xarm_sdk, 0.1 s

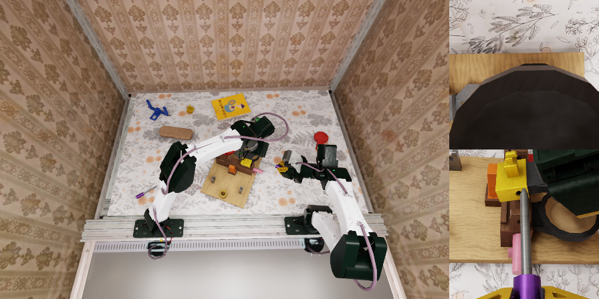R 199 -189 150, 38 77 -51, 92 -38 11, 14. L 312 -86 121, 38 -17 -91, -38 -92 1, 80. Camera -169 16 958, 49 2 -87, -1 -100 -3
right.set_servo_cartesian([199.2, -189.2, 149.5, 168.2, -58.9, 77.5])
right.set_gripper_position(123)
left.set_servo_cartesian([311.9, -86.1, 120.8, 179.6, -24.6, -22.3])
left.set_gripper_position(729)

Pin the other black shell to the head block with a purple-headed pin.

right.set_servo_cartesian([195.4, -188.4, 149.4, 170.4, -59.2, 75.6])
right.set_gripper_position(0)
left.set_servo_cartesian([312.8, -89.0, 115.2, 179.6, -24.1, -22.6])
left.set_gripper_position(356)
